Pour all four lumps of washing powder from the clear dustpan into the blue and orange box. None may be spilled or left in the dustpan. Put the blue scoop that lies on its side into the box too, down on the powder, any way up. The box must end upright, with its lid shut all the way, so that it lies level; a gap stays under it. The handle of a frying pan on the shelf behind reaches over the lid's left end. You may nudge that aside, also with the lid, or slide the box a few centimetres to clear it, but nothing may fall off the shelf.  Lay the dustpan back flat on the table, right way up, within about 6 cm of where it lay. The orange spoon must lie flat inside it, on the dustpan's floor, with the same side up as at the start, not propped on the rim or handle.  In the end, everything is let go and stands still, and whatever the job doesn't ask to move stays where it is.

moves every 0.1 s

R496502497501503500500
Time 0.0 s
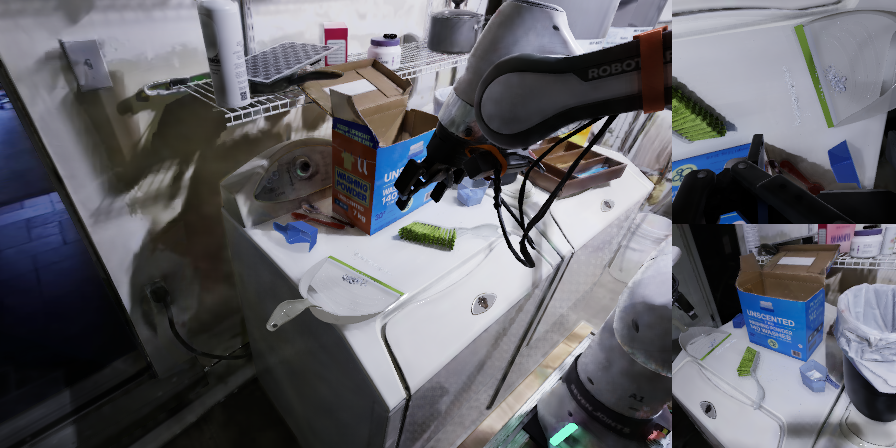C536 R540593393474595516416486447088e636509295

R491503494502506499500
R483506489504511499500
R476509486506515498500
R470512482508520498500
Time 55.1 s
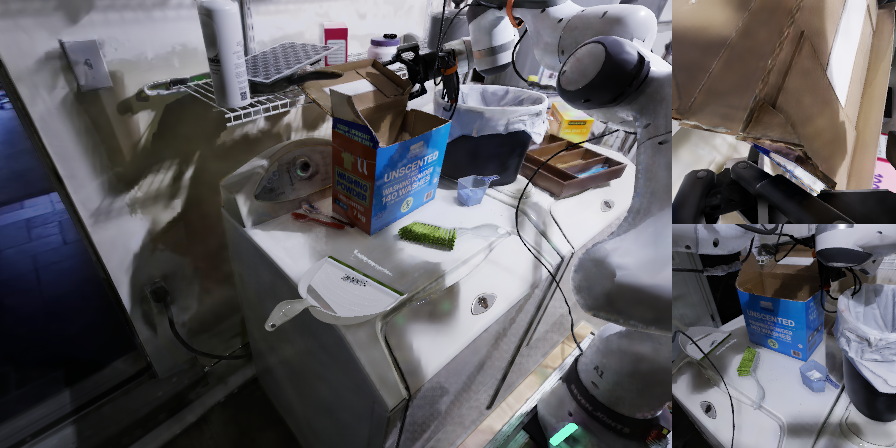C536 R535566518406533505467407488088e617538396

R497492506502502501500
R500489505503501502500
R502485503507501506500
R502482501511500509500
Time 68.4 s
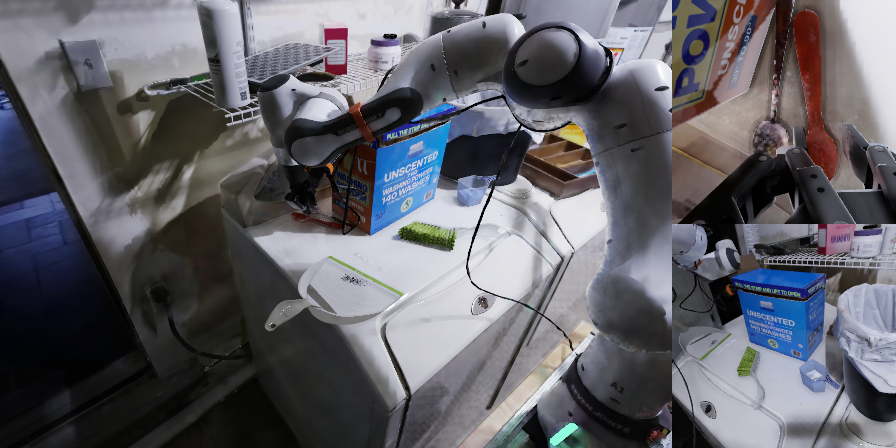C536 R486631450516596521456526414033e579534386

R500498498
R502498497
R503498497
R503498497
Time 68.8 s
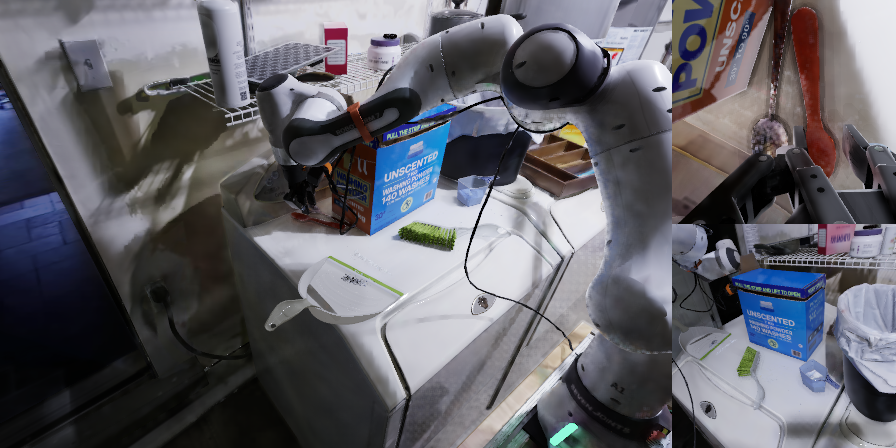C536 R486631450516596520455526414033e579534386

R503499498
R503498499
R502498499
R502498500
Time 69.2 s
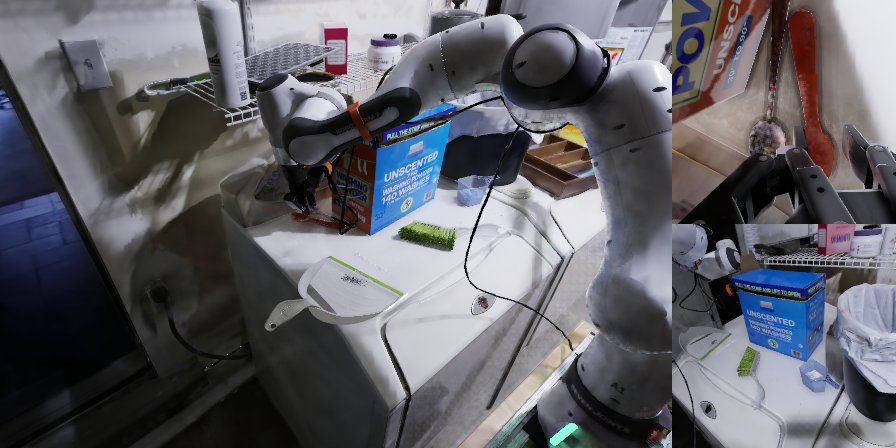C536 R486631449517597520455525414033e579534386

R502498500
R503504501
R504509502
R505517504499500500500
R504522503
R501525502
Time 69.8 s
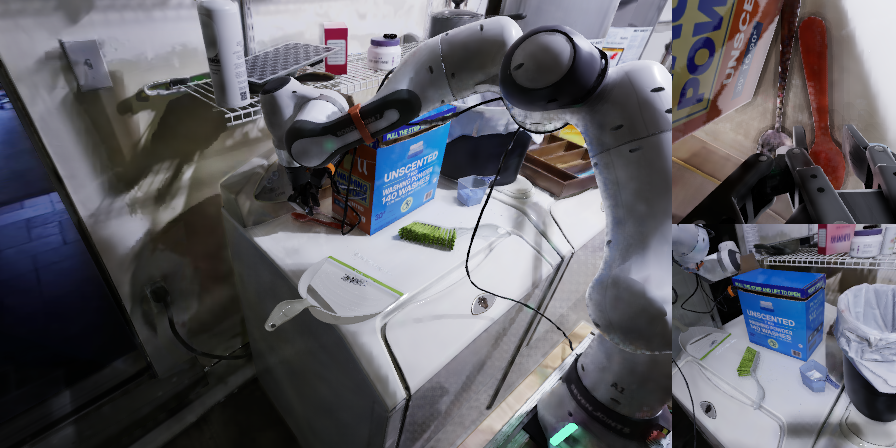C536 R488634451518596519455526414033e579535386

R498522500
R495520500499499503500
R495518500499499503500
R496518501500499503500
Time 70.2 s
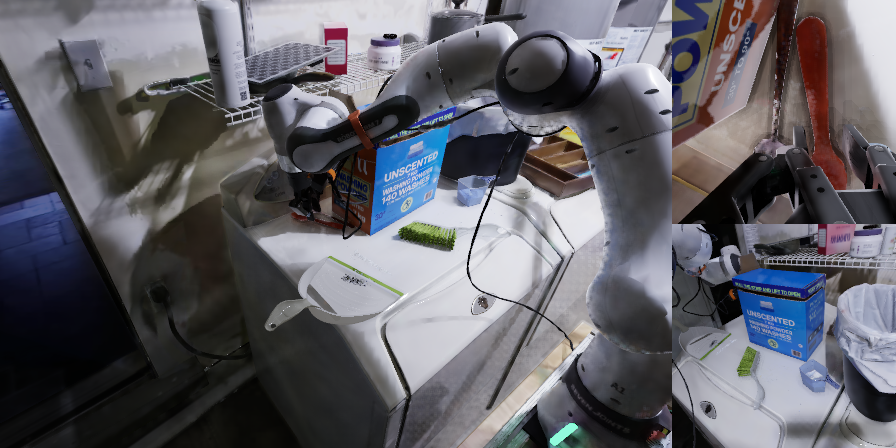C536 R489638451518597518455524414033e578537387

R497518502500499503500
R498519502
R498520503
R499518503
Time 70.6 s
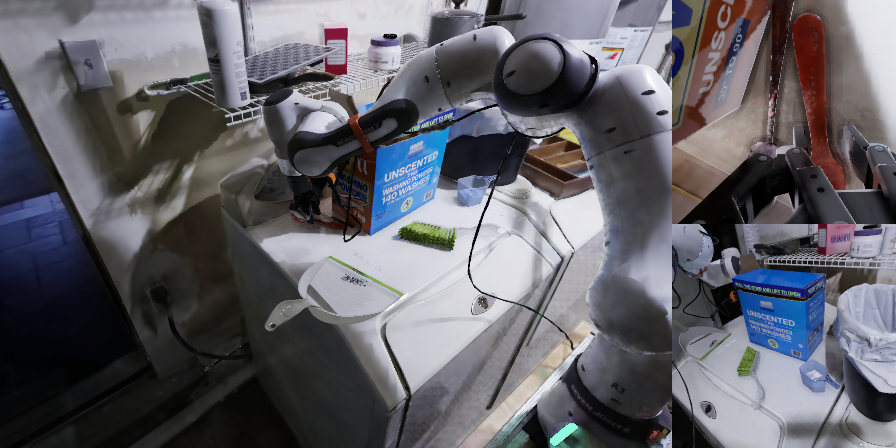C536 R488640451518597517455524414033e578537388

R499515503
R499513503
R499511504
R499511504
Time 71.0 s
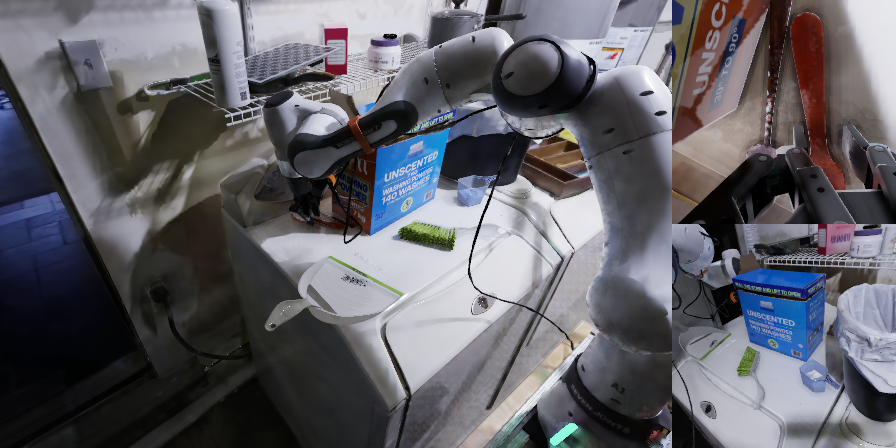C536 R488641451517597517455523414033e578538388

R499511504
R500510503
R501507503
R502507503
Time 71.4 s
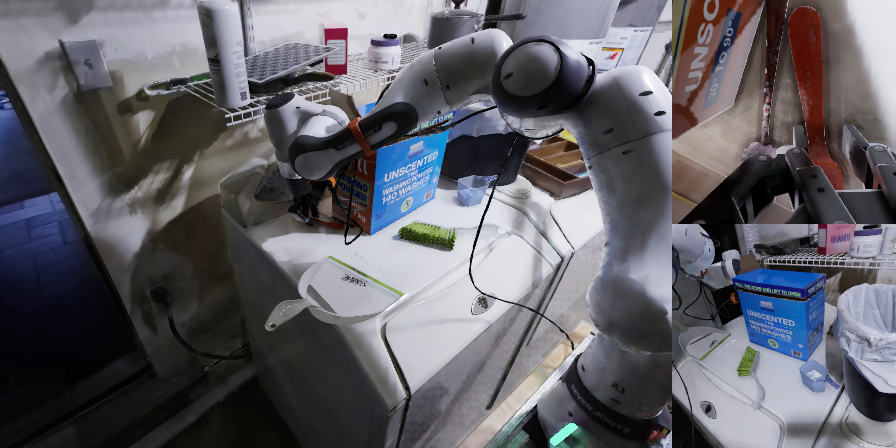C536 R487642451516597517455523414033e578538388

R502507503
R502507503
R502507503
R502507503
R502507503
R502507503
R502507503
R502507503
R502504503
R502502503
R502502503501500500467
R502502503501500500467
R502502503501500500470
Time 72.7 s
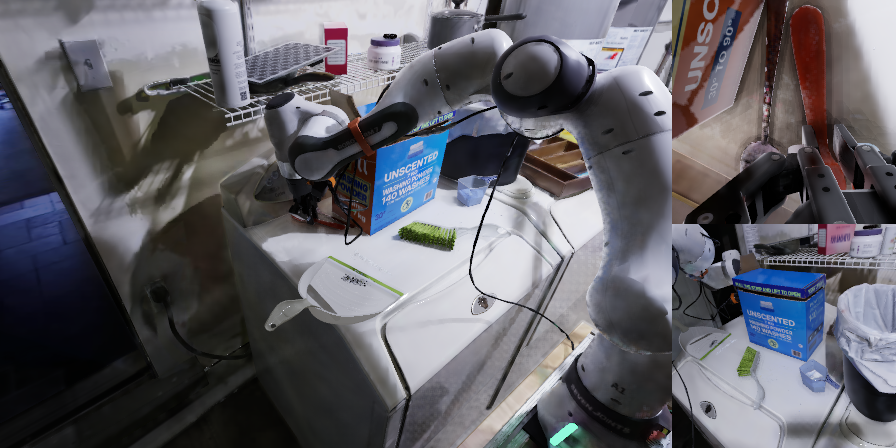C536 R487642451516597518455523414017e578538388

R502501503500500500481
R503502503500500500486
R503502503500500500486
R503502503500500500486
R503502503
R503502503
R503502503
R503502503
R502495502
R501488501
R500473500
R499458498
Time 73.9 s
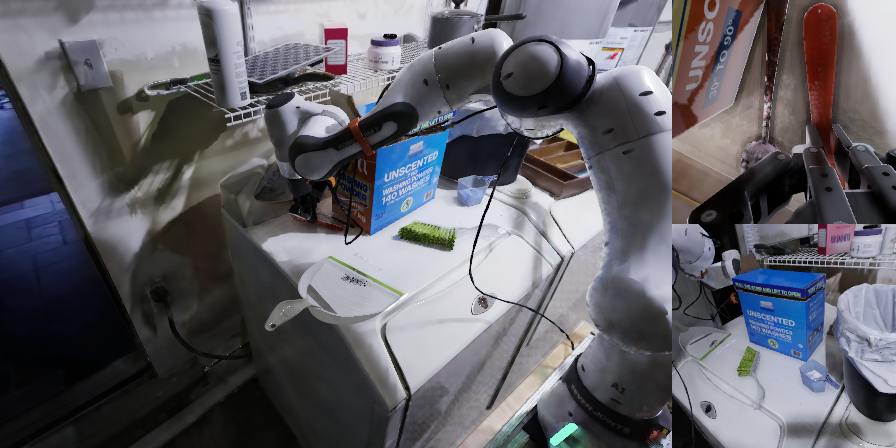C536 R487641451516597518455523414014e578538388

R499458498
R500463496
R502474494
R502482493
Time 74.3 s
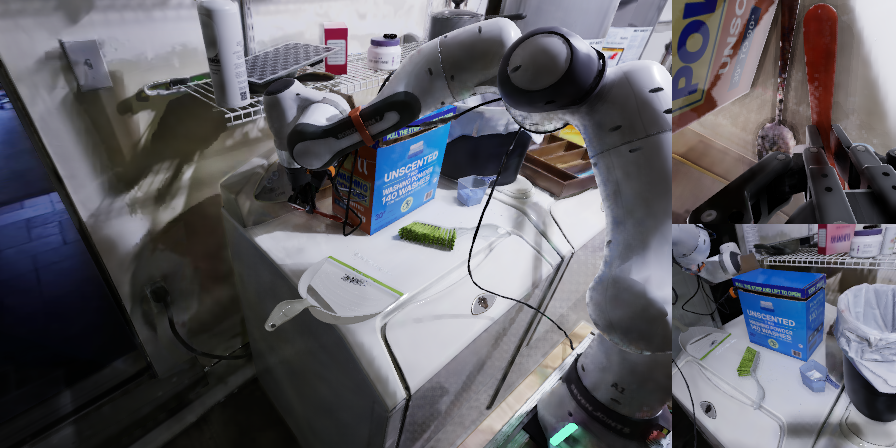C536 R487635453515597520455524414014e579535386

R502486492
R501488494
R500490495
R499494497
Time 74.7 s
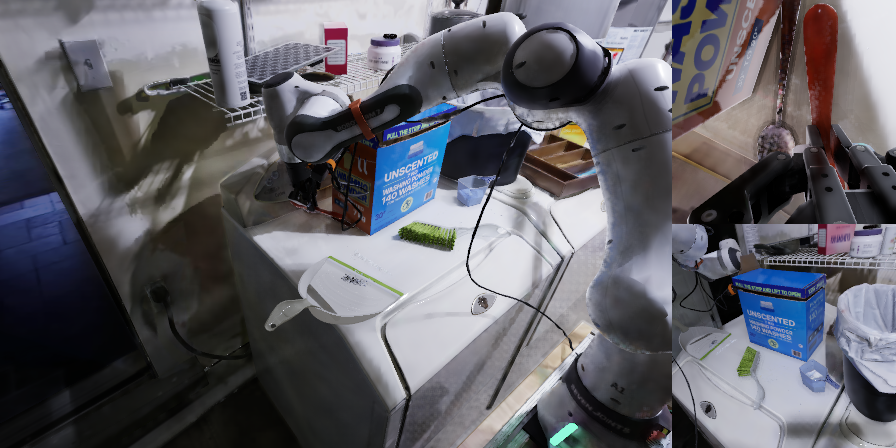C536 R488631451516597518455523414013e579534386

R498499498
R498502498
R497503498
R498503498
R498503499
R498503499
R498503499
R498503499
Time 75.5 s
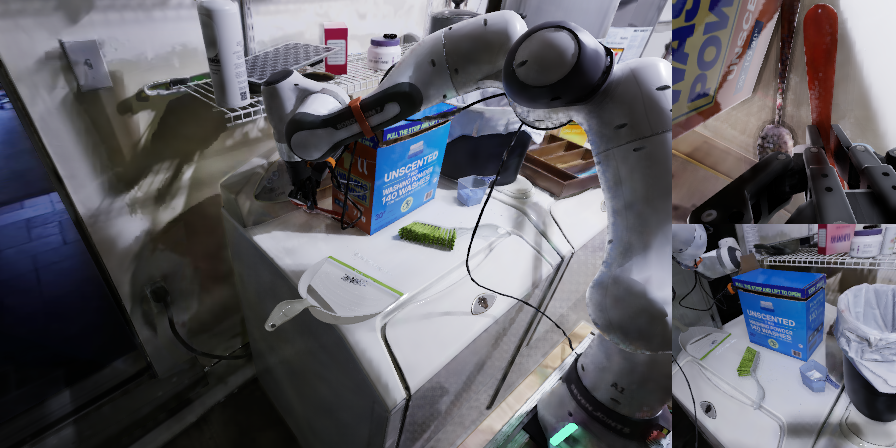C536 R487631451516597518455523414013e579533385

R498503499
R499502500
hold
hold
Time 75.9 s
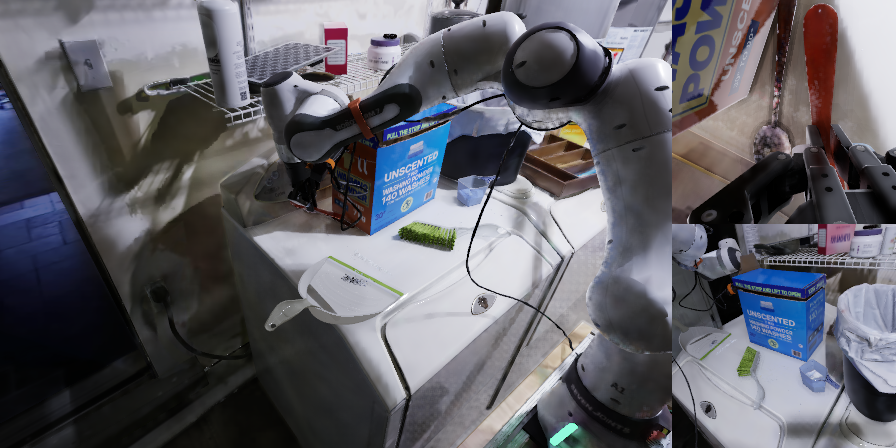C536 R487631450516597517455523413013e579534385

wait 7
R499496494502500500490
R499493487502499499490
R501487474503498497490
R505482462504498496490
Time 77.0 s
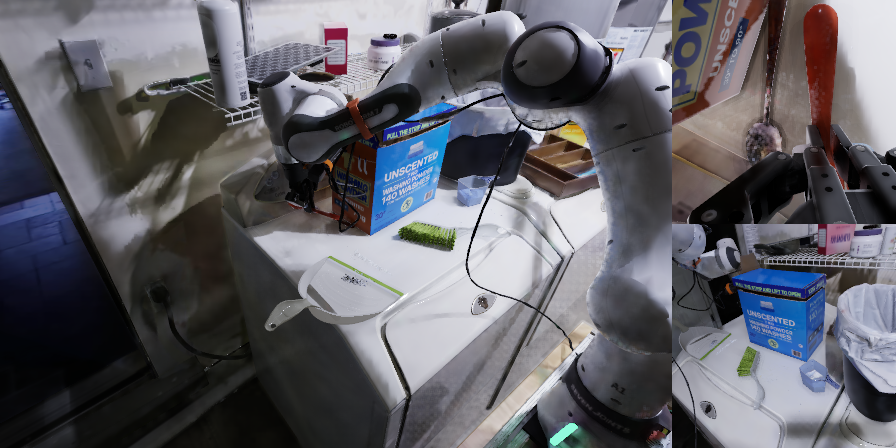C536 R486631449516597517455523413013e578533385

R508483466504498496490
R516481462504498496490
R523481459504497496490
R526481456503497496490
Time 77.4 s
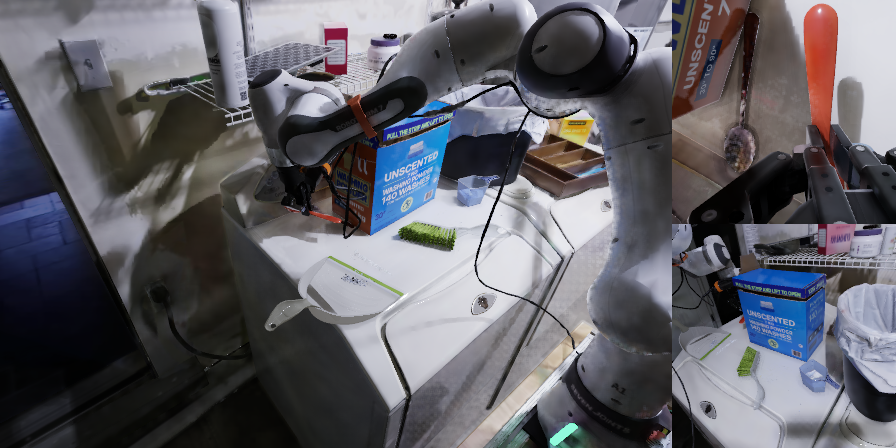C536 R485627439518596520458526413013e579528380

R531483454503497498490
R535484453503497499490
R539487454502496500490
R541490453502496500490
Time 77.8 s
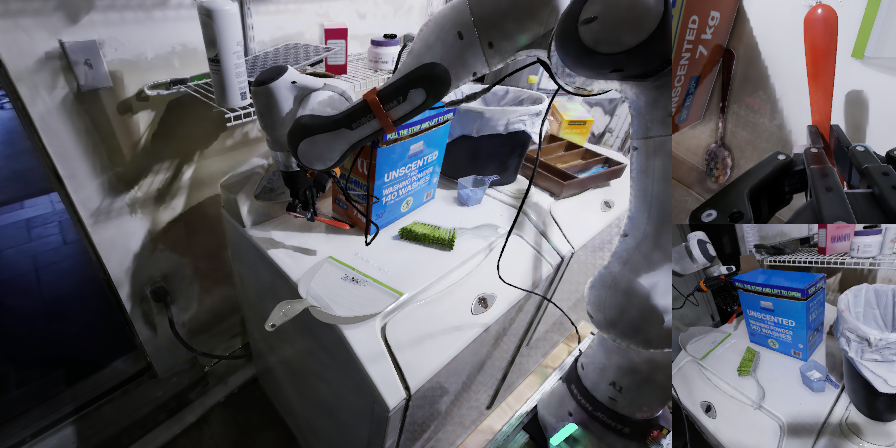C536 R490622424516596521461526412013e585517371

R542494453502495500490
R541496453502494500490
R539501453502493499490
R537504453502493499490
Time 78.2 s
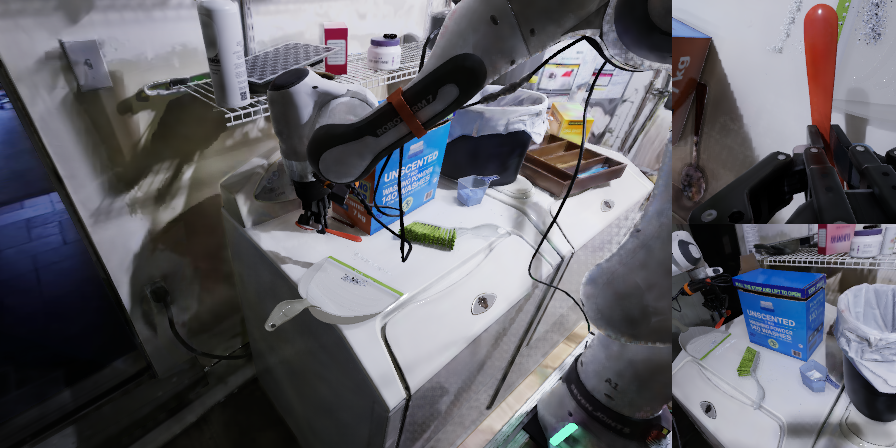C536 R496621410513597520464524410013e590508359

R535506454502493499490
R532511456501493498490
R530515458501493498490
R526516463501493498490
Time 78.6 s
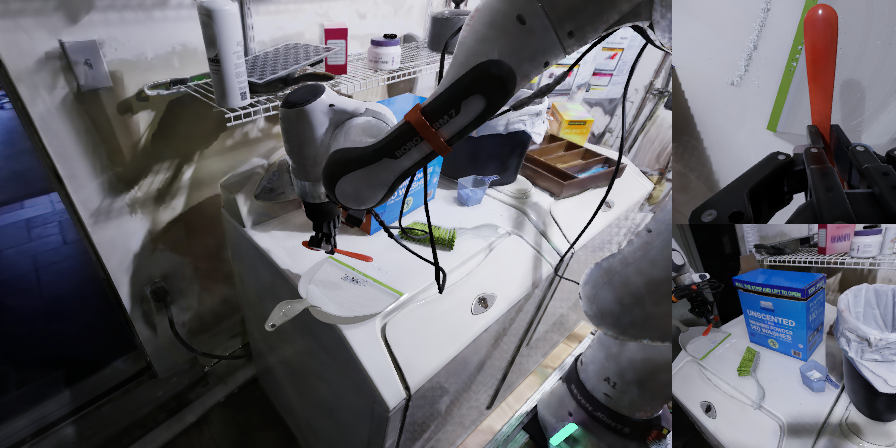C536 R501624396512597519468522408013e592503347

R523523467501493499490
R521529470501494499490
R518534477501495499490
R515536483501496499490
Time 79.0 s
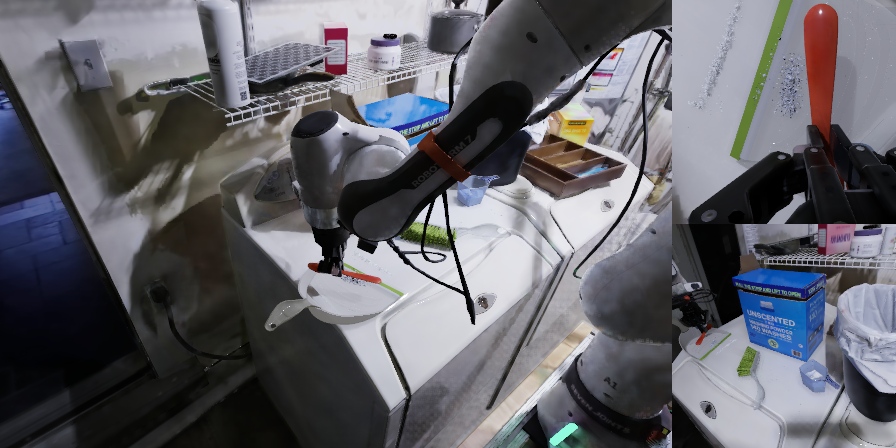C536 R505632388511597520473522406013e592502343

R510533492502497499490
R506531495
R504525497
R503520498
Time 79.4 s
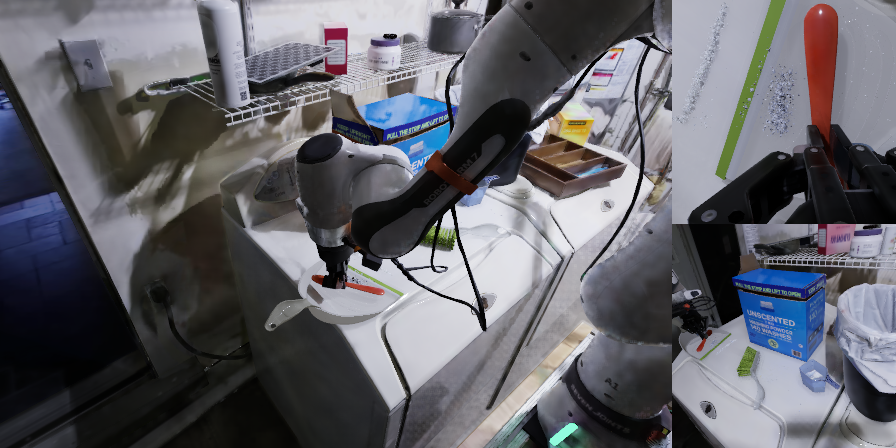C536 R506638386511597521474523406013e591504347

R502514498500499500517
R502509499500499500517
R502506499501498500517
R502505500501498500508
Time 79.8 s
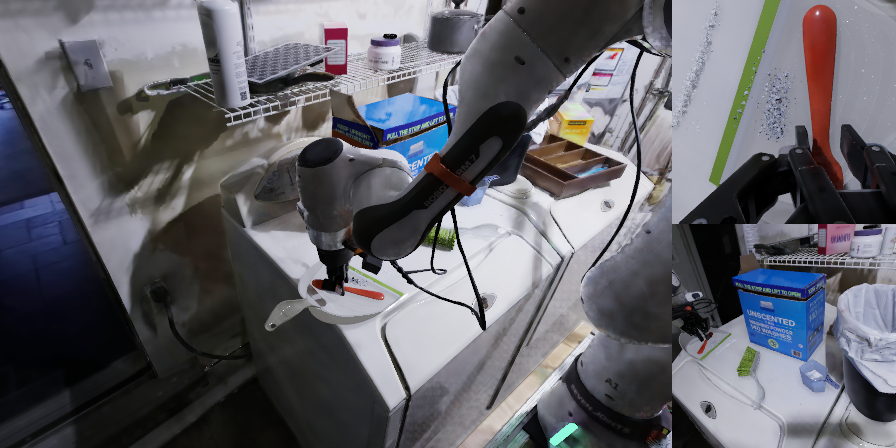C536 R506640386511597520474522406030e591504349

R502505500
R503505500
R503505499
R503504498
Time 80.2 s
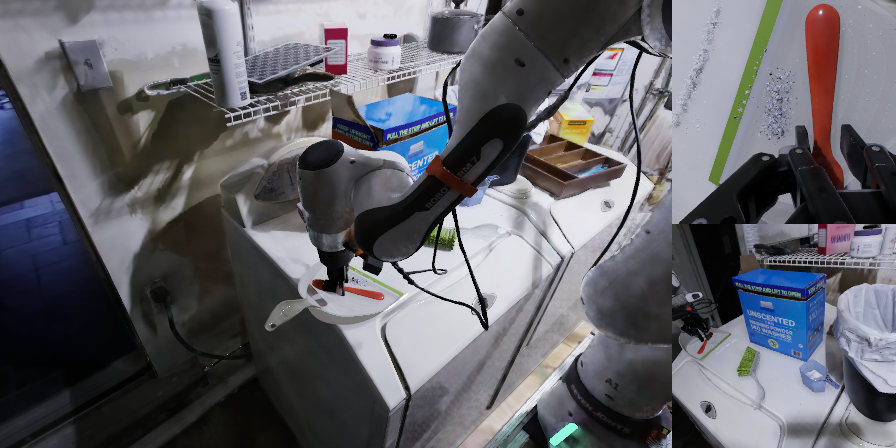C536 R507641386511597521475523406030e591504350

R502503499
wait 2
R500493500
R500487500
R500475500
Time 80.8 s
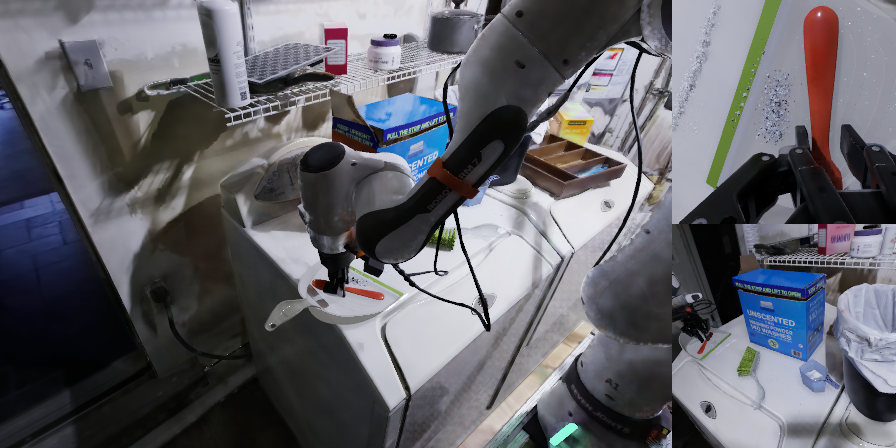C536 R507641386511597521475523406030e591504350

R501464500
R501450501501499499540
R503440503502499498540
R505431502503499497537
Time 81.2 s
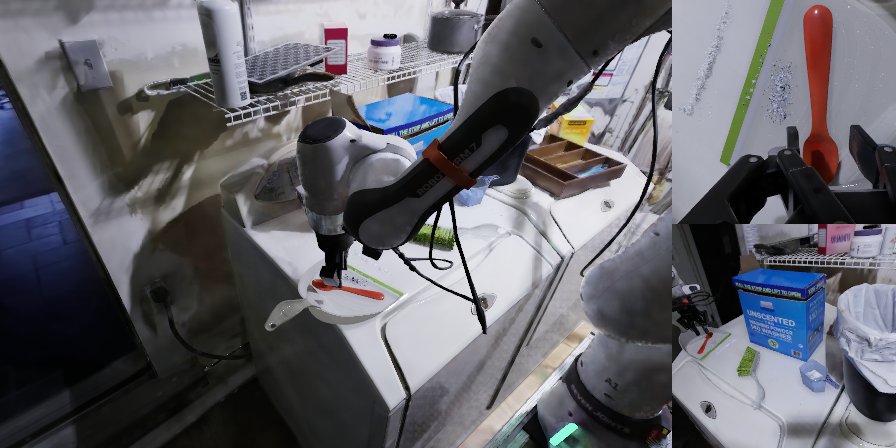C536 R505632386509598519473521406043e592502340

R507425501502499497527
R507443498502498497518
R506462497501498498508
R506481495
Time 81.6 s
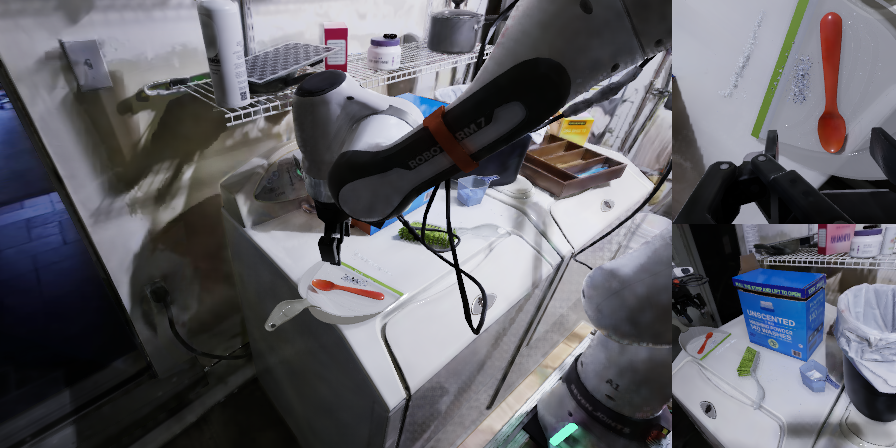C536 R505615387510597523473525407070e595500323

R506493494498499498500
R506497494497499498500
R506498494497499498500
R504497495497499498500
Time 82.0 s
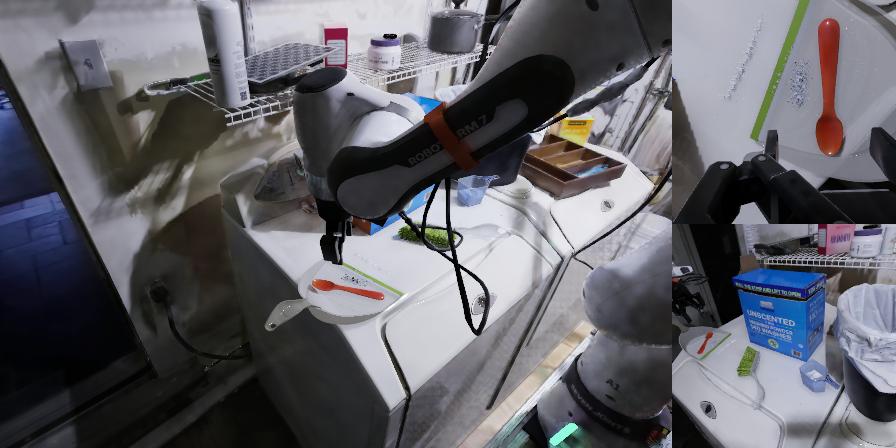C536 R507614386511597522474524406070e595500321

R502496497
R501496499
R499497500
R498498501
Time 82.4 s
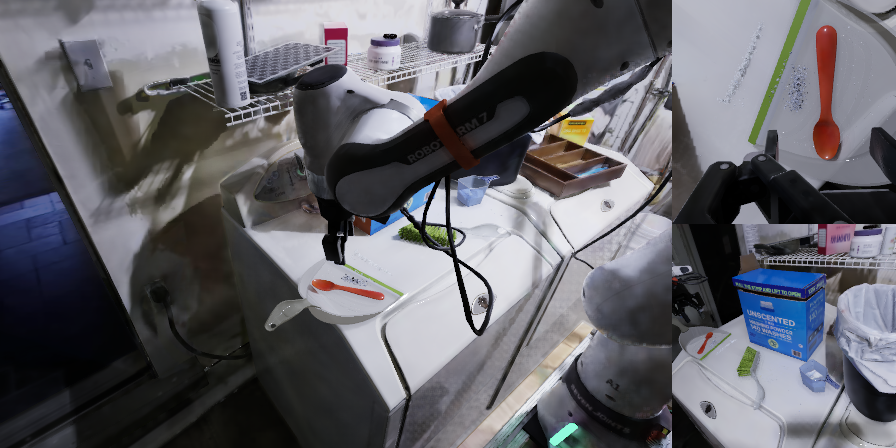C536 R507614386512597521475523406070e595500320

R498499501
hold
hold
hold
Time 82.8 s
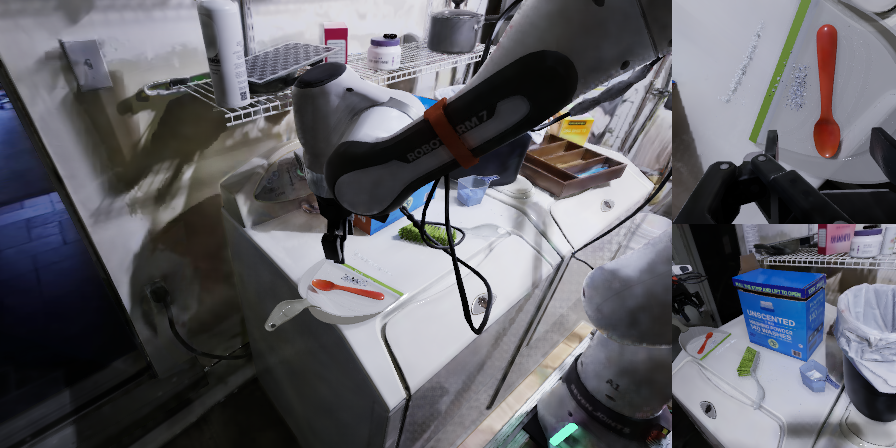C536 R507613386512597521475523406070e596500320

hold
hold
hold
hold
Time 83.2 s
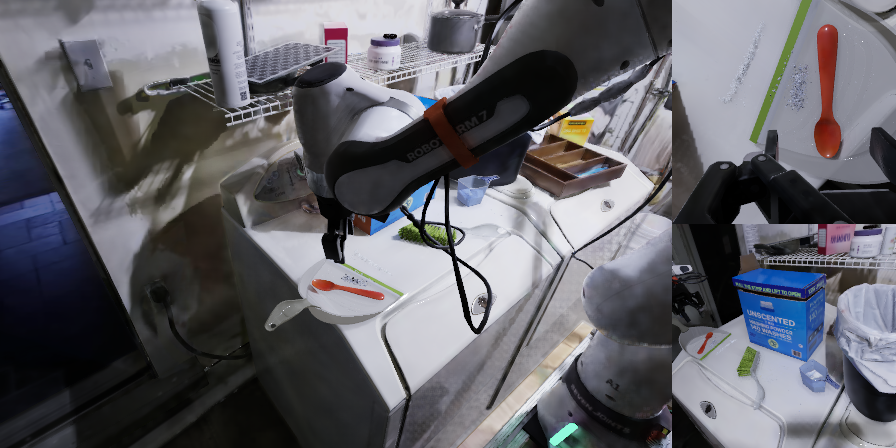C536 R507613386512597521475523406070e595500320

hold
R499501499
hold
hold
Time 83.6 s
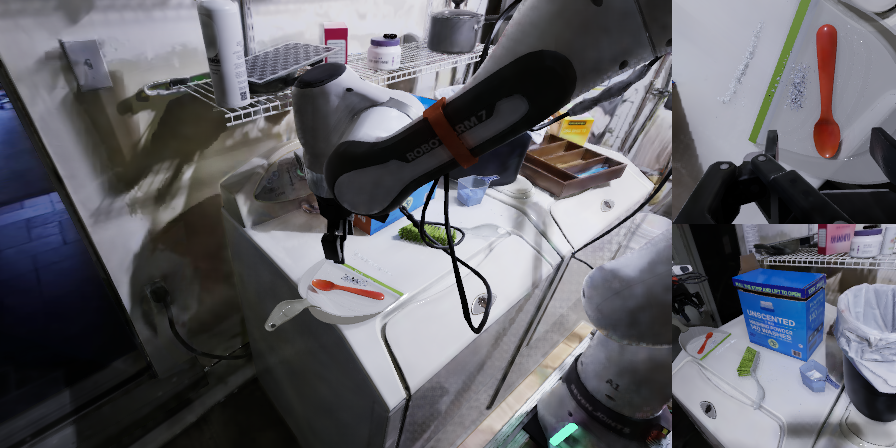C536 R507613386512597521475523406070e595500320

hold
hold
hold
hold
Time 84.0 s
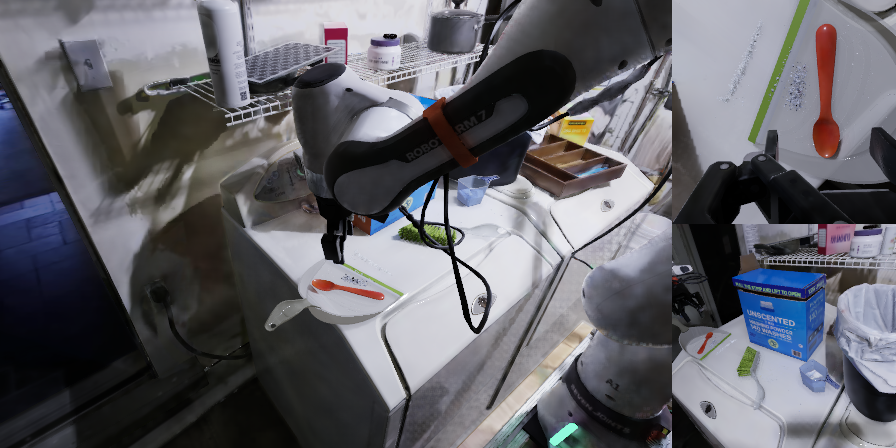C536 R507614386512597520475523406070e595500320

done
